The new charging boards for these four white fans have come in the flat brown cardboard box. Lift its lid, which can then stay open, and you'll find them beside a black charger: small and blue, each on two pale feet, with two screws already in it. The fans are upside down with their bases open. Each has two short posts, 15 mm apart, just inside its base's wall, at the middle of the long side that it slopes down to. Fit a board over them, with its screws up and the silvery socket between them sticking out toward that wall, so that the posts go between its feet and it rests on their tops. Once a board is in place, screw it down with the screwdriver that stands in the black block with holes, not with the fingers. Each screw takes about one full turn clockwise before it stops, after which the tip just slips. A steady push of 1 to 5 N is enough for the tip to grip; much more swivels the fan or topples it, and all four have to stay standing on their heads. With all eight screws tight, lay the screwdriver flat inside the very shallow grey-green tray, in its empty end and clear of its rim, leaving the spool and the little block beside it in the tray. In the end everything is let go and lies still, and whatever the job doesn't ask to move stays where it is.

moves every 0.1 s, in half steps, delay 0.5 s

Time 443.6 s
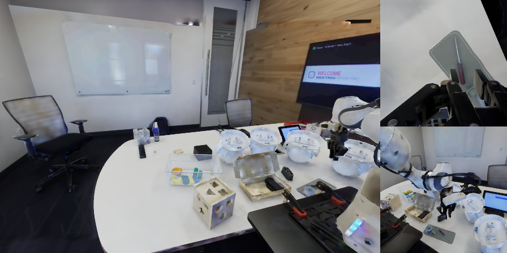C520 R709617442512599496478498402027e705488345

hold
hold
hold
hold
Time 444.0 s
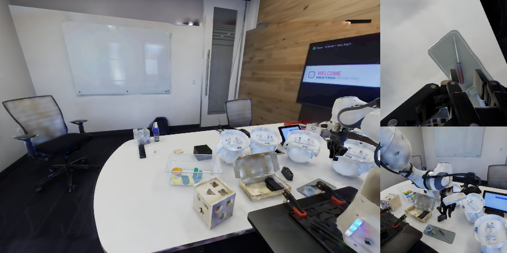C520 R709617442511599494478497402027e705488345

hold
R515496511504514496494
R530494522510528491494
R542492532516540488500
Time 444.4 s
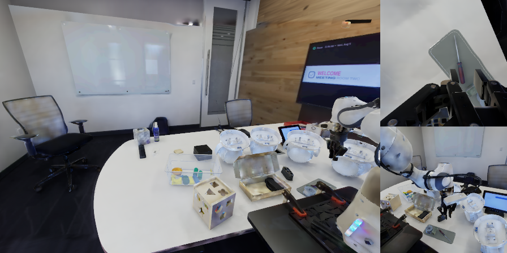C520 R710617442511599494478497403027e706489345

R549494537519546486500
R553496541522546486500
R554498543524548484500
R554496543525548486500
R553496544526548485500
R553494544528548486500
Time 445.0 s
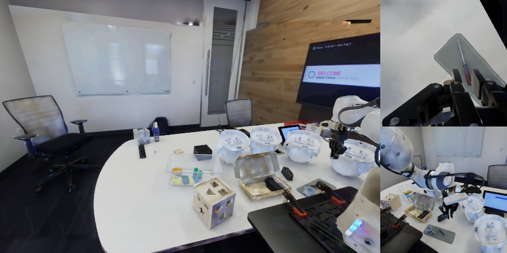C520 R713616444513599496466500406020e706489346

R554494543528548486500
R554494543529548488500
R554492543529548488500
R554494543529546490500
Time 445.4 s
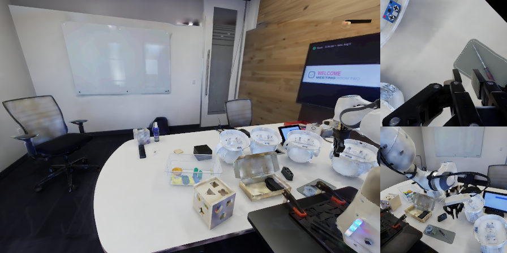C520 R720615450518598501446511417020e706490347

R553494544530546492500
R551498543530544492500
R547504541529540493500
R536508535526532496500
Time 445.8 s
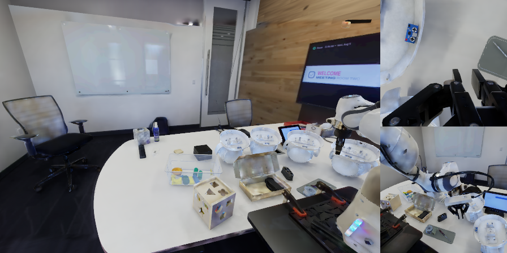C520 R729613456525597508427524436020e706490350

R527516530521524497500
R521520524519518497500
R517524519517514498500
R514524519514512498500
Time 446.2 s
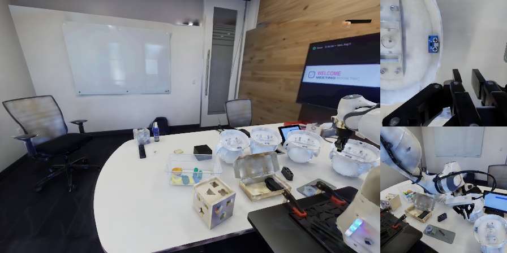C520 R735612460530595512417532454020e706491351

R513522518513512499500
R513520518513510499500
R513518518513510499500
R510516515511506498500
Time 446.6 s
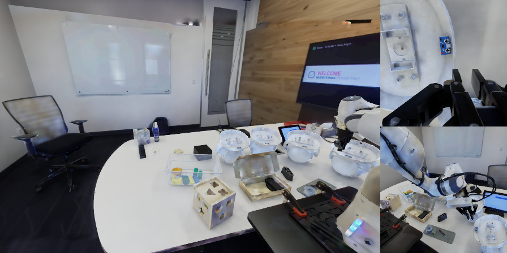C520 R740613463534593515413537467020e706493353

R506512513510504499500
R504510510510502499500
R502506509509502498500
R501506507507502499500
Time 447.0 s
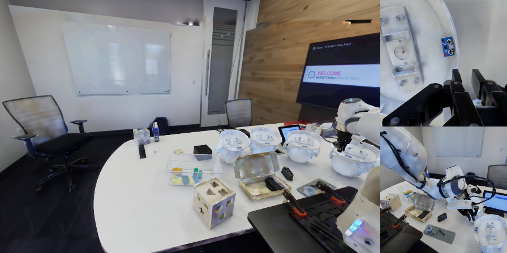C520 R741615465535592516412538473020e707495354

R501506507507502499500
R500506506
R500504503
hold
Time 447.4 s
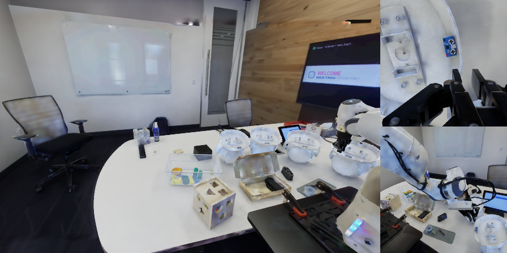C520 R742616466535592517411538475020e708496355

hold
hold
hold
R504510502
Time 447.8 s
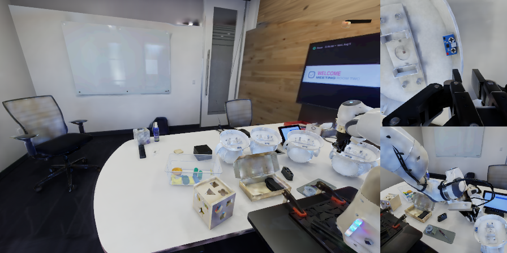C520 R742617466535592519411539477020e708497355

R508520503
R511526506
R509526508
R508526509
R508524509
R507520507
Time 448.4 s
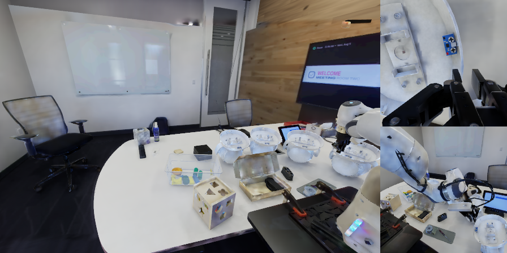C520 R743618467536591519411540477020e708497356

R507518507
R505520509
R504516507
R502512506501500501480
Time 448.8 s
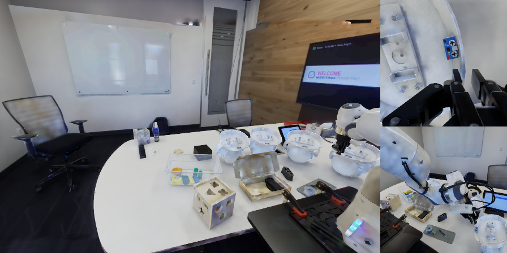C520 R744621467536591519411540477020e709499357

R502508506501500501480
R503504503500500500483
R500504503500500500493
R499506501500500500494
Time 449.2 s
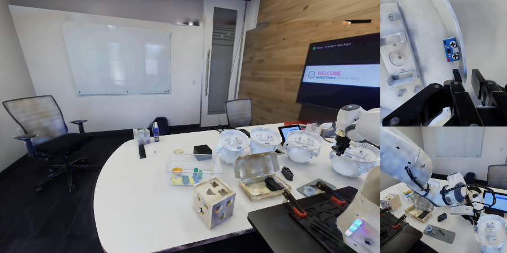C520 R745623467536591519411540477020e709501357

R499506501500500500494
R499506501
R499506501
R499506501
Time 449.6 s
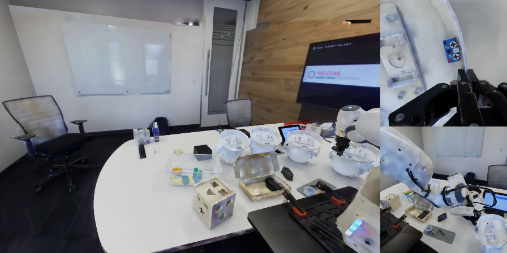C520 R745624468536591519411540477007e710502358

R499506501
R499506501
R499506501
R497506500
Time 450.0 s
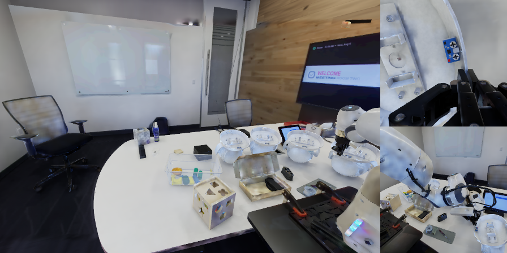C520 R745624468536591520411540477006e710502358

R499506499
R499506499
R499506499
R499506499
R499506499
R499506499
R497506497
R497506497
R497506497
R497506497
R496502493499498501494
R495498488499494501494
R494498484499492501494
R493498480499490501494
R492498475500488503494
R490498471500486503494
R488498468500484503494
R485498465497484503494
R484496464497486503494
R481496461497486503494
R481496463497488503494
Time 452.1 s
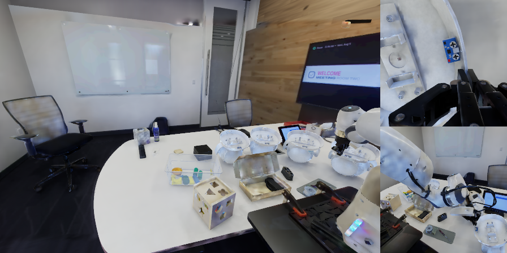C520 R746624468536591521412541476006e710502358

R481496466496492501494
R482496468494494502494
R482496471494494502494
R483496469494496502494
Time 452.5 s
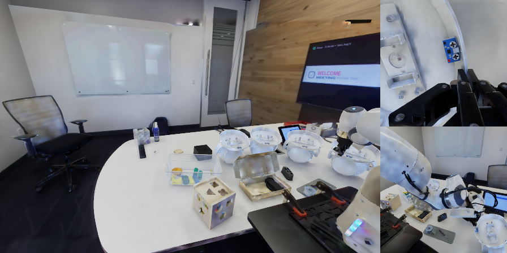C520 R746624467535591524413541471006e711502355

R483496469494496502494
R485494471
R489494475
R494492484
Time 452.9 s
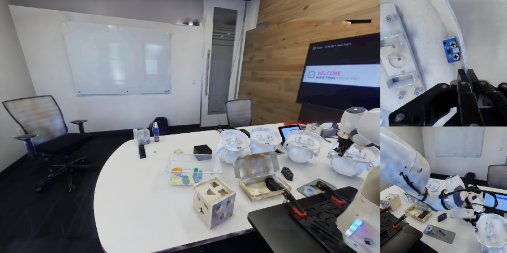C520 R746624466535590525414541470006e711502354

R499492493
R503492500
R504492504
R507492507
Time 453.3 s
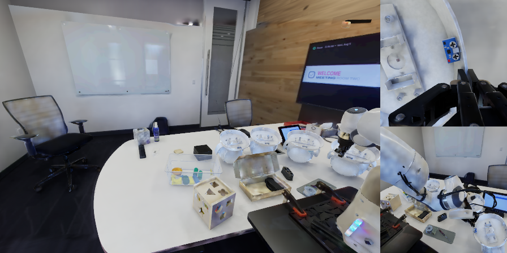C520 R744625464534591524414540468007e711501354

R507494507
R507494507
R507494507
R507494507
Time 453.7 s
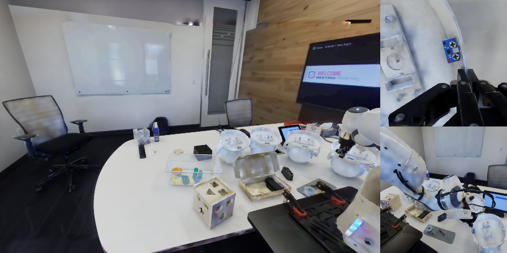C520 R743624462532592523414539467007e710500352

R507494507
R504496507
R502498506
R502500506
R504500504
R504500504
R504500504
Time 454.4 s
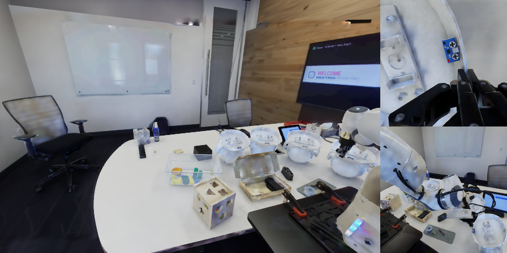C520 R743624462533592523414539467006e710499352

R504500504
R503500503
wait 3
R500502497501498501495
R498502491501494501495
R497502487501492501495
R495502483501490501495
R494502478501488501495
R492502475503488500495
R489502472503486500495
R488502471501486501495
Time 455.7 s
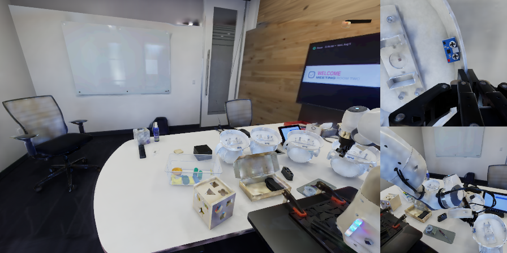C520 R744623462533591523414540467006e710499353

R486502469503486503495
R483502469503486503495
R480504472503488503495
R480504475501490501495
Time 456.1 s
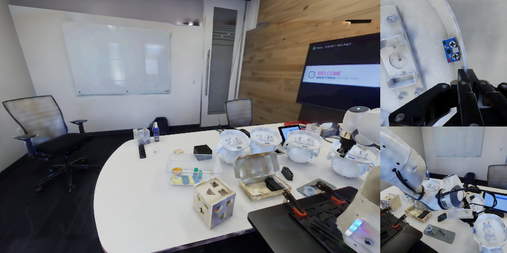C520 R744623461533591523416540464006e710499352

R480504480501492501495
R480504480501492501495
R481504482500494503495
R481502482501494504495
